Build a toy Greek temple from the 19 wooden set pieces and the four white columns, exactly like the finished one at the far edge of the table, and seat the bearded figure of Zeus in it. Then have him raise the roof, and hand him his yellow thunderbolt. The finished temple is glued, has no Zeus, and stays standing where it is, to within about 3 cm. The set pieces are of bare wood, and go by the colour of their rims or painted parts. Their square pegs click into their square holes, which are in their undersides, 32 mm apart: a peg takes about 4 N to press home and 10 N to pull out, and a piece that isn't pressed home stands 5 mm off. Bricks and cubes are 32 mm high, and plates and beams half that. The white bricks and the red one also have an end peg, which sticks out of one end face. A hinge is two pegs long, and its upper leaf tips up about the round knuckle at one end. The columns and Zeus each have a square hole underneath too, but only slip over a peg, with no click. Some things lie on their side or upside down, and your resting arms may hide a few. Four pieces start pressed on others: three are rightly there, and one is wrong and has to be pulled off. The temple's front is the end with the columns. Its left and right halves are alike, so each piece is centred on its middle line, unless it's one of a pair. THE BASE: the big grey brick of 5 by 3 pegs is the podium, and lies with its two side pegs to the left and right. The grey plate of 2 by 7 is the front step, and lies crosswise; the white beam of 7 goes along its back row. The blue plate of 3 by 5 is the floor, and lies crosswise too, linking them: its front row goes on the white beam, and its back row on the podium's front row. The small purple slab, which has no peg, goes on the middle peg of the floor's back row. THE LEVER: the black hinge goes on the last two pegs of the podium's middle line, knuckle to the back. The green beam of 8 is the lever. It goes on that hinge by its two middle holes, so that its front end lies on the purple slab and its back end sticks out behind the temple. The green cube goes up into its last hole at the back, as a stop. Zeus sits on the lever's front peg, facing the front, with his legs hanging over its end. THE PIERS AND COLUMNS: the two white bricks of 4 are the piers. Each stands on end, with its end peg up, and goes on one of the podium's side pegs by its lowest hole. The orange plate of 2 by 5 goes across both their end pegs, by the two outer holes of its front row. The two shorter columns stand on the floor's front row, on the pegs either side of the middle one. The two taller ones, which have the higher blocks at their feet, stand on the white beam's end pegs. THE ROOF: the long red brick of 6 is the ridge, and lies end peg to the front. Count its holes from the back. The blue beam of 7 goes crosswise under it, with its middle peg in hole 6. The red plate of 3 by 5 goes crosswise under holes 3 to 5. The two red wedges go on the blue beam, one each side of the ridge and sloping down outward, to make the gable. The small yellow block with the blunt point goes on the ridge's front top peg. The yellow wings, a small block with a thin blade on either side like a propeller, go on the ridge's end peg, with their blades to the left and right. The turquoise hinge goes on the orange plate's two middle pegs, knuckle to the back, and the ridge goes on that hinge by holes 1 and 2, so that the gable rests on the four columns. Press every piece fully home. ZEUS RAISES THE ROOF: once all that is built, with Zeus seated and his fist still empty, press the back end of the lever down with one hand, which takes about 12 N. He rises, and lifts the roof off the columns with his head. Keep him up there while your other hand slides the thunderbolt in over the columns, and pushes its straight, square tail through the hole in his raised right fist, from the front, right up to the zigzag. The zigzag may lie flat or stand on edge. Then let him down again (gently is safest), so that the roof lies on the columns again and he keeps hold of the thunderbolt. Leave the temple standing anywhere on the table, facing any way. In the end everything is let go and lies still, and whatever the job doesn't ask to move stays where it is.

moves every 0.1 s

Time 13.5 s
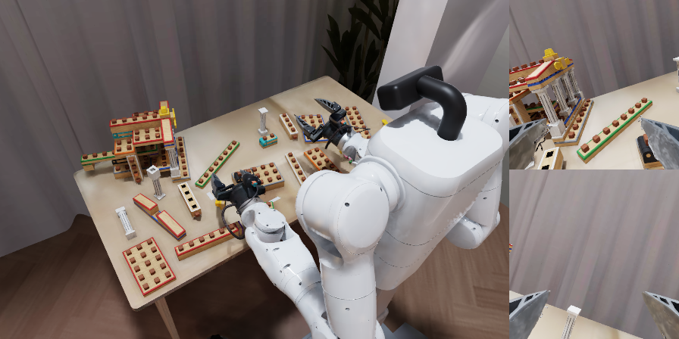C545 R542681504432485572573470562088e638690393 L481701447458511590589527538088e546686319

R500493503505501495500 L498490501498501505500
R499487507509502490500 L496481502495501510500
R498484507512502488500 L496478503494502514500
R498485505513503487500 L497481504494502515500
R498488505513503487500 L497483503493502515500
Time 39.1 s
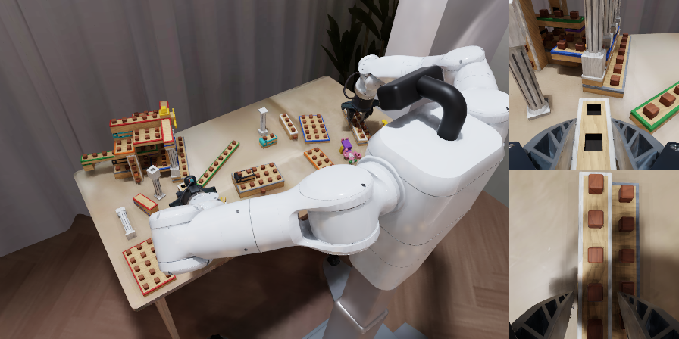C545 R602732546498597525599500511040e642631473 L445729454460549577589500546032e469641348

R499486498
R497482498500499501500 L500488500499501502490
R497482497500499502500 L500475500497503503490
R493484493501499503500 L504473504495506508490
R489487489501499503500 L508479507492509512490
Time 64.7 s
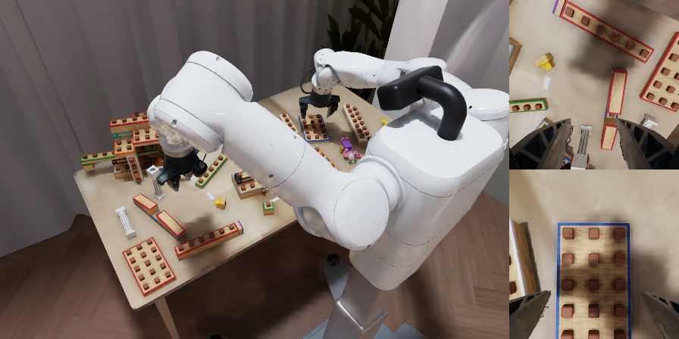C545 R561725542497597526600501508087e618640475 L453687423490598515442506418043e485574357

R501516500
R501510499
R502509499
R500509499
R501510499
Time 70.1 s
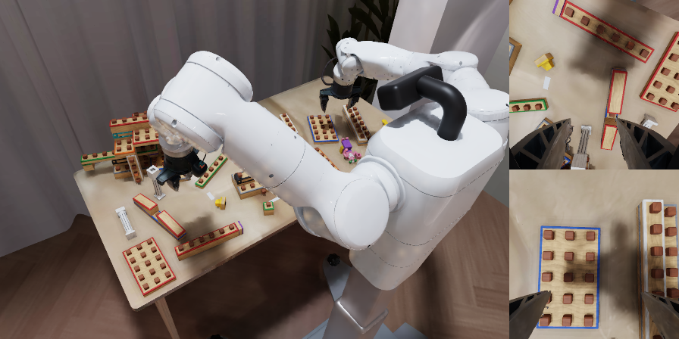C545 R577715541498597526599500510087e636635474 L453687423490598515442506418043e485574357

R473520497
R478520497500502500500
R487513498
R497515500
R502518502
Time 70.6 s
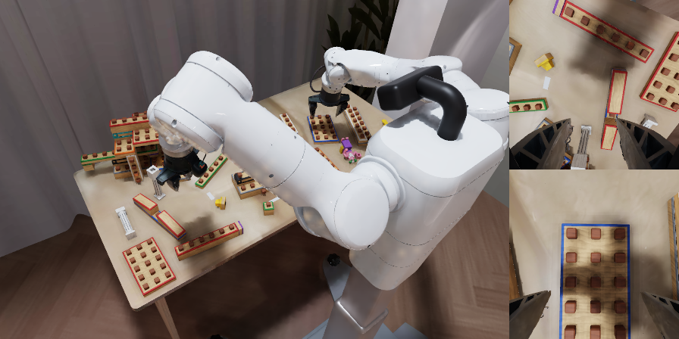C545 R569723541497596526600501508087e628638475 L453687423490598515442506418043e485574357

R501519500
R501511501
R501509501
R501510501
R501511499
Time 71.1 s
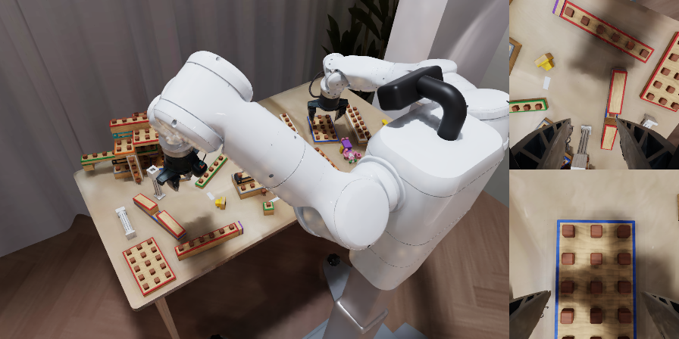C545 R569728541497596526600501508087e626640475 L453687423490598515442506418043e485574357

R501510500
R501510500
R502510500
R502509500
R501505500
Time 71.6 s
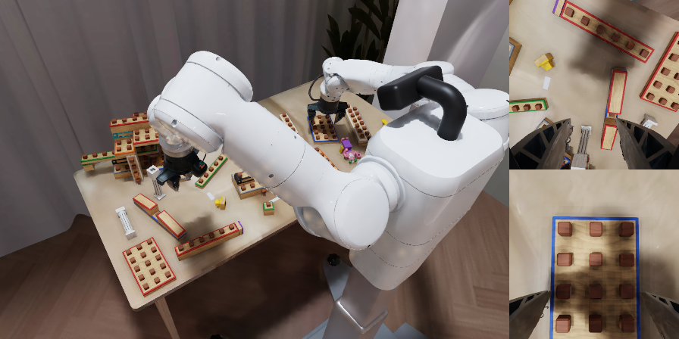C545 R570731542497596526600501508087e624642475 L453687423490598515442506418043e485574357

R500503499
R500502499
R501502499
R501502499
R501502499
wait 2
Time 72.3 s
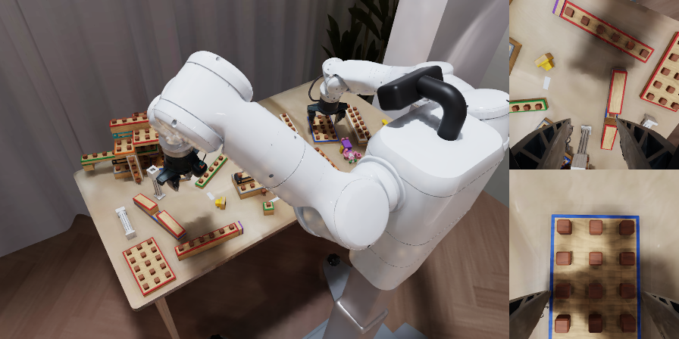C545 R570732542498596526600500508087e624642474 L453687423490598515442506418043e485574357

hold
hold
R500500500500500500460
R500500501500500500460
R500500501500500500460
R500500500500500500460
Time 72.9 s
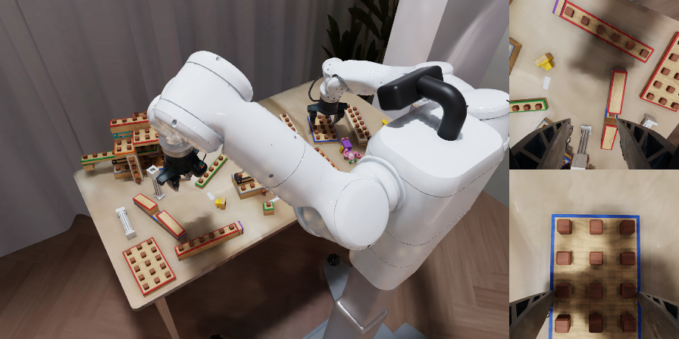C545 R570732542498596526600500508077e624642474 L453687423490598515442506418043e485574357

R500500500500500500460
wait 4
R500488500
R500475500
R509463506
R517460509501498501490
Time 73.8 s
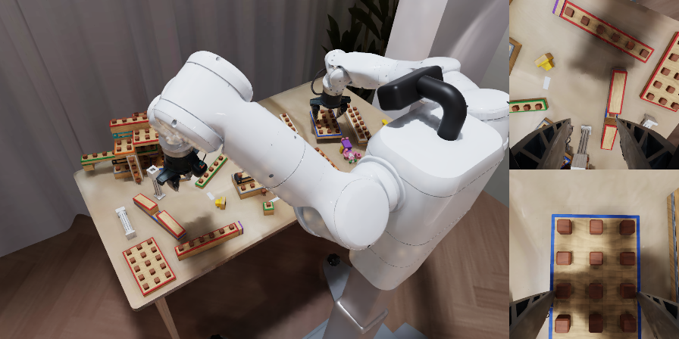C545 R571725541498597525600500509077e628639475 L453687423490598515442506418043e485574357

R529465512
R533470512500498501490
R525485509
R512497506
R504503502
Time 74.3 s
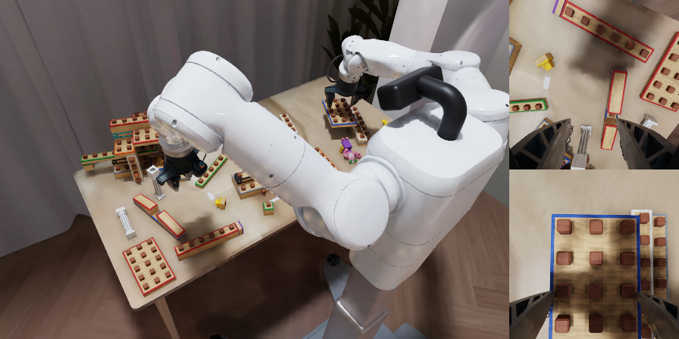C545 R584715546497597526599500511077e638634474 L453687423490598515442506418043e485574357

R508504502
R508503502
R507504502
R506504502
R506503502
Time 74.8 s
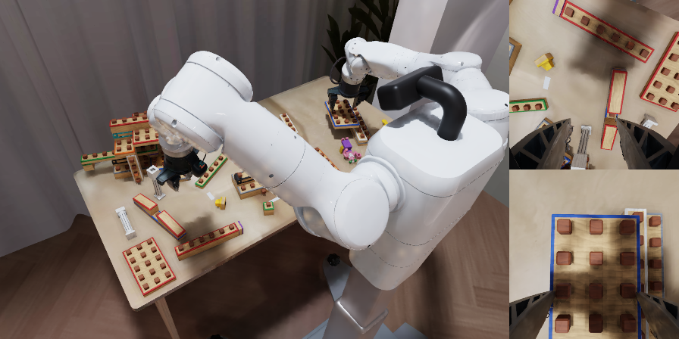C545 R587717547497597526599500511077e639634474 L453687423490598515442506418043e485574357

R504501501
hold
hold
hold
R507501499
R512503497
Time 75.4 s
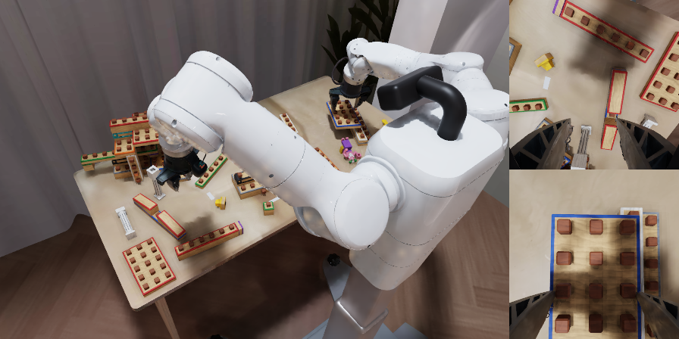C545 R588717547497597526599500511077e640634473 L453687423490598515442506418043e485574357

R513505497501499500490
R510505497
R508503497
R505502498
R501503499
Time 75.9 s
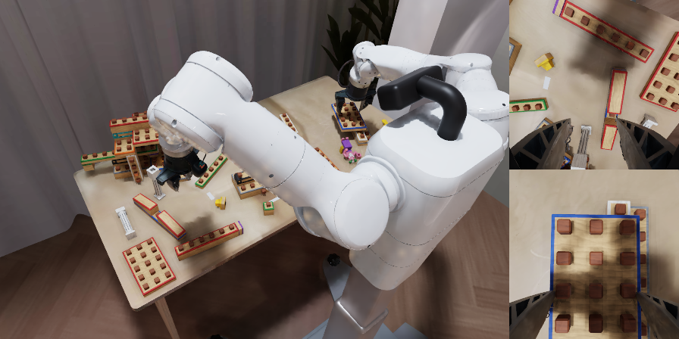C545 R594719545497596526599500512077e644634472 L453687423490598515442506418043e485574357

R500504500
R500506500
R499507500
R499506500
R499503500
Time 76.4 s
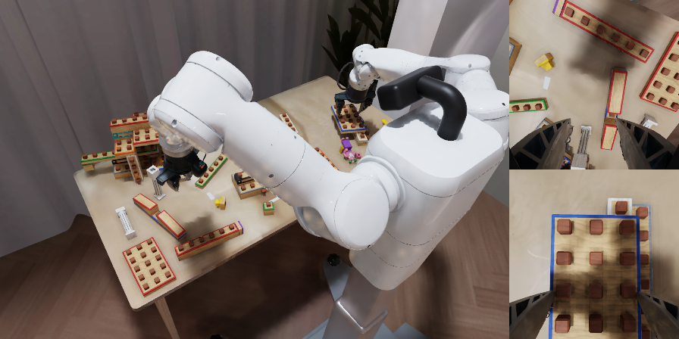C545 R594722545496596527599500512077e644635472 L453687423490598515442506418043e485574357

hold
hold
hold
R500503498
R500506496499500499490
R501508495
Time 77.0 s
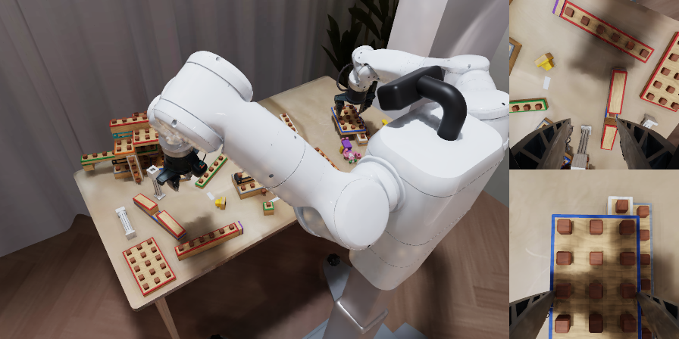C545 R594723545497596527599500512077e644636472 L453687423490598515442506418043e485574357

R501509494498499499490
R501511493
R501513492
R502514491
R502515491497500499490
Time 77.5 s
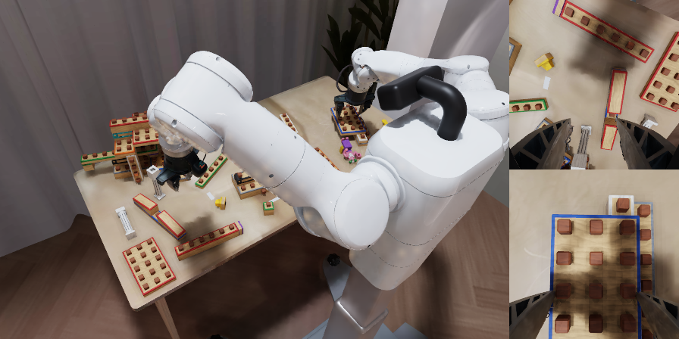C545 R594724545497596527599500512077e644636472 L453687423490598515442506418043e485574357

R502516490496499499490
R500500500500500500490
R500500500500500500490
hold
hold
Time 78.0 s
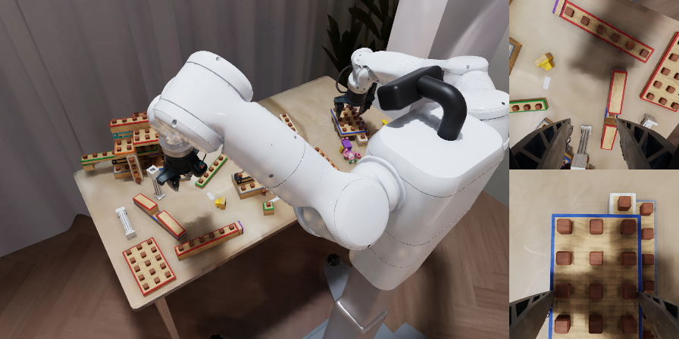C545 R593725545497597526599500512077e643636472 L453687423490598515442506418043e485574357

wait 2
R500485499
R500470499
R490457496501498501490
R480453488502497502490
R472465481502496502490
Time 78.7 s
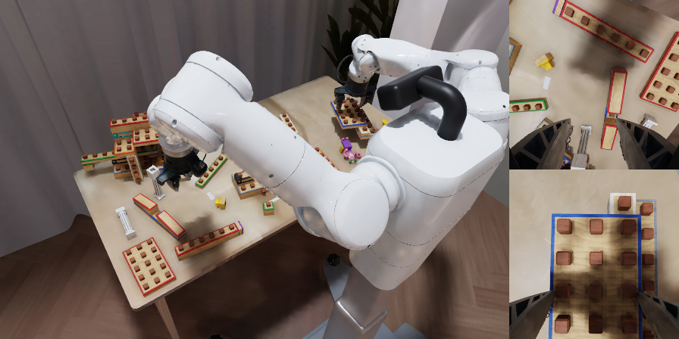C545 R590710539497597525599499515077e647632471 L453687423490598515442506418043e485574357

R472478480501497501490
R474486479500497501490
R473488479501497501490
R471491477501497501490
R471493477501497501490
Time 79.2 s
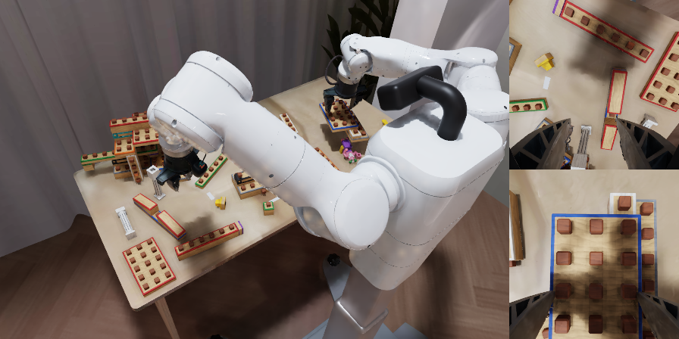C545 R577706527496597524598500519077e645631472 L453687423490598515442506418043e485574357

R472494477501497501490
R472495476501497501490
R473496476501497501490
R473496476500497501490
R473497475500497501490
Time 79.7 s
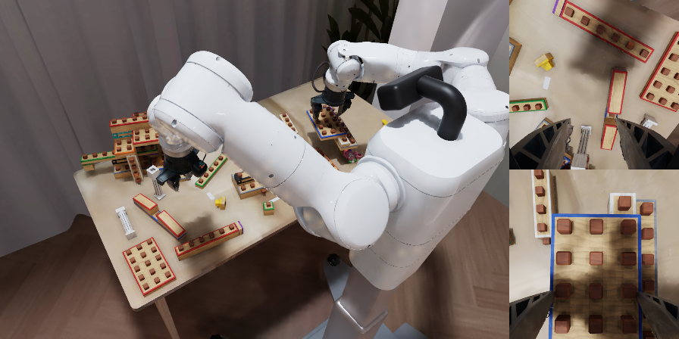C545 R564705515494597524597500523077e640631474 L453687423490598515442506418043e485574357

R473497476501497501490
R474498476501497501490
R473498476500497501490e482493505
R474498476e481491505
R474497478501497500490
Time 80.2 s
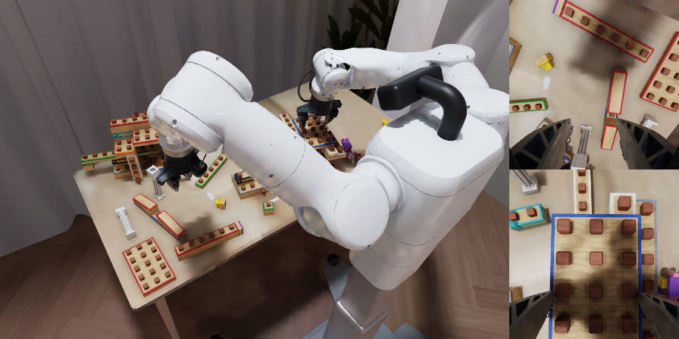C545 R552705502492597524596501527077e632630476 L453687423490598515442506418043e485574357

R473498476501496500490
R474498476500497501490
R474499476500498501490
R473501476501498501490e475493502
R474502475501497501490e475490502
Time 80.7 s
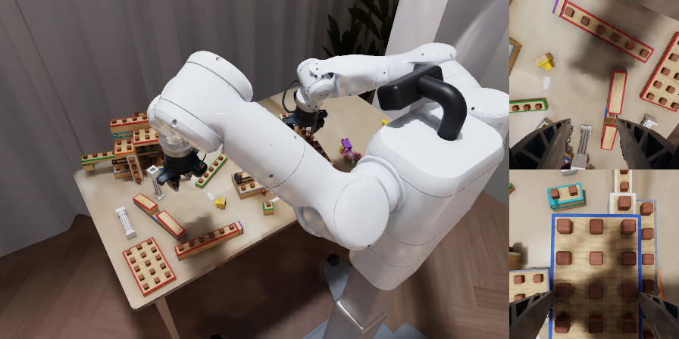C545 R538706489490597523595502532077e621631477 L453687423490598515442506418043e485574357

R476504478501497500490
R476508479
R478510480500498500490
R487507488
R493509495e491495500
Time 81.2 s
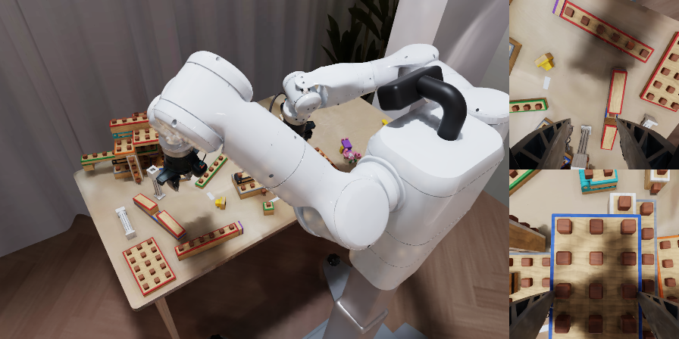C545 R529709480490597523594502535077e611631476 L453687423490598515442506418043e485574357

R495513499e494494500
R497513499501499500490
R497510500
R497508499
R497507499
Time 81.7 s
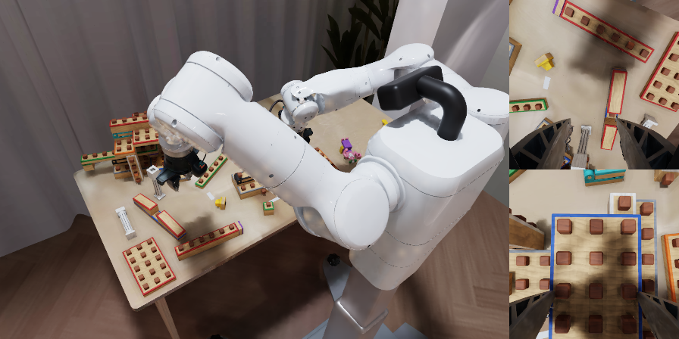C545 R528716479490597523593502536077e608631476 L453687423490598515442506418043e485574357

R497506499
R498506499e497495500
R497506499e496495500
R498503501
R498500502
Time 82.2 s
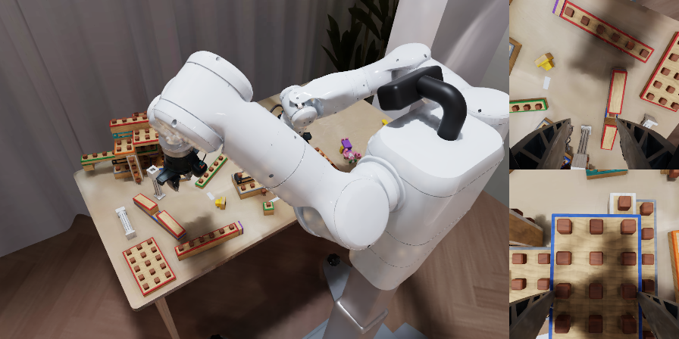C545 R528719478490597523593502536077e607631476 L453687423490598515442506418043e485574357

R498499501
R498499501
R498499501
R498498501
R499499500
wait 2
R500502499500499501490
R501505498
R503507498500499500490
R503508499
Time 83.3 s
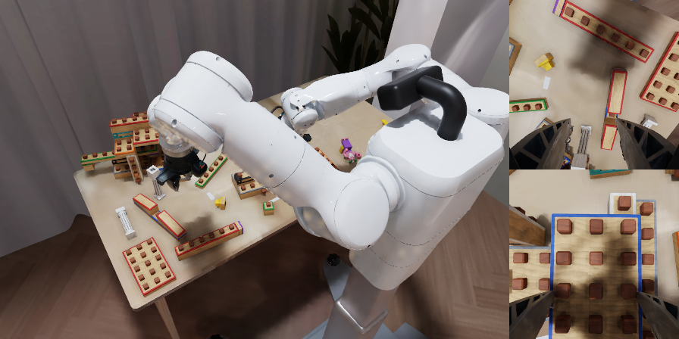C545 R527721478488597523593503537077e607631476 L453687423490598515442506418043e485574357

R502508500
R502507500
R502504500
R501502499
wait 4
R501503499
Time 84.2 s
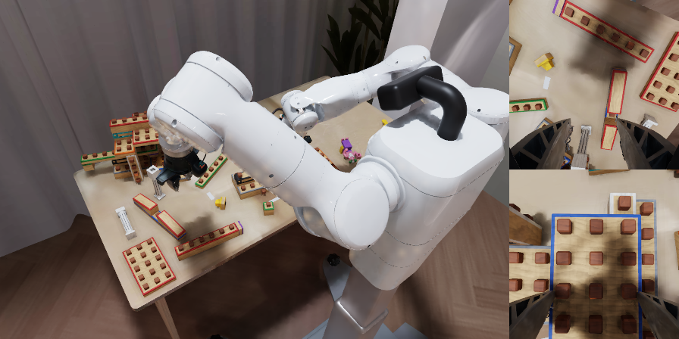C545 R527723478488597523593503537077e607632476 L453687423490598515442506418043e485574357

R502505499
R503506498499500499490
R504506498
R504507498
R505509497
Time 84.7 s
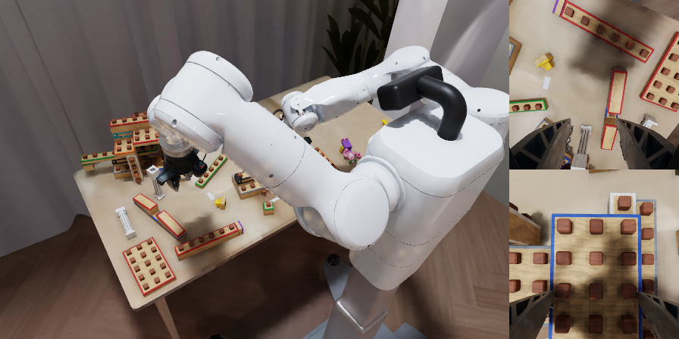C545 R527724478488597523593503537077e607633476 L453687423490598515442506418043e485574357

R506510497499500498490
R500500500500500500490
R500500500
hold
R501502499
